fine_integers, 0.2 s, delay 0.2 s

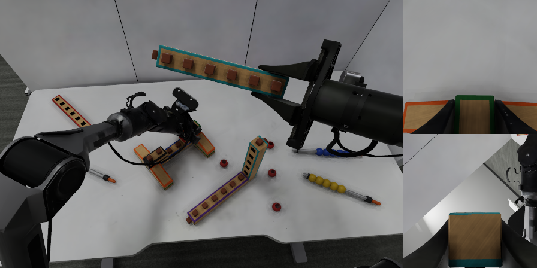R 260 -97 426, 62 76 -21, -60 27 -75, 31. L 432 18 72, 39 -50 -77, -79 -61 0, 31. Camera -3 8 704, 54 -2 -84, -5 -100 -1
25987,-9729,42619,-13804,11272,61,3142,43238,1764,7212,24312,-11998,8705,3081

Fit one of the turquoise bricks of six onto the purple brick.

25987,-9729,42619,-13829,11255,67,0,42937,1866,6574,24345,-12024,8575,0
